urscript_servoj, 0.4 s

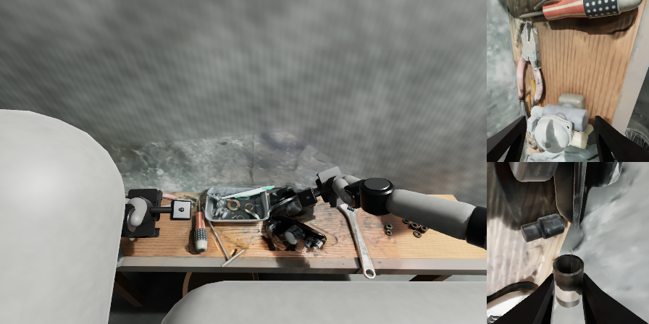R joints -23 50 -54 -102 -46 22 -34, 531 -181 70, 54 9 -84, 77 35 53, 23. L joints -35 86 -71 -129 -10 36 -18, 390 290 141, 42 1 -91, -91 -3 -42, 59. Torso joints 563. Base. Camera 64 60 671, 70 1 -71, 0 -100 -1
servoj([-0.4054, 0.8750, -0.9474, -1.7803, -0.8018, 0.3870, -0.5850]) # right
rq_move(190) # right
servoj([-0.6032, 1.4931, -1.2358, -2.2559, -0.1668, 0.6240, -0.3072]) # left
rq_move(87) # left
set_torso([0.563])
set_base([0.000, 0.000, 0.0000])

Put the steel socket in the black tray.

servoj([-0.4908, 0.8084, -1.0087, -1.8748, -0.7476, 0.6157, -0.8532]) # right
rq_move(255) # right
rq_move(84) # left
set_base([0.000, 0.000, -0.0014])
